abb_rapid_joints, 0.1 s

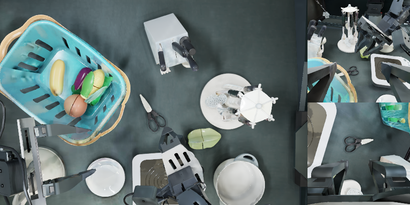R joints 11 12 24 -44 53 11, 40 -60 87, 49 26 -83, 73 39 56, 36. L joints 2 -25 62 -15 -19 9, 33 103 195, 10 -94 -34, -99 -13 7, 69. Camera 150 -1 738, -5 -3 -100, 0 -100 3
T_ROB_R: MoveAbsJ [11.0,11.6,23.6,-44.3,53.1,11.0], vmax, fine, tool0;
T_ROB_R: g_MoveTo 35.6;
T_ROB_L: MoveAbsJ [2.4,-24.8,62.5,-14.5,-19.0,8.6], vmax, fine, tool0;
T_ROB_L: g_MoveTo 68.6;

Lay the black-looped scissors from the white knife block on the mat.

T_ROB_R: MoveAbsJ [11.5,10.5,24.5,-43.9,53.4,10.6], vmax, fine, tool0;
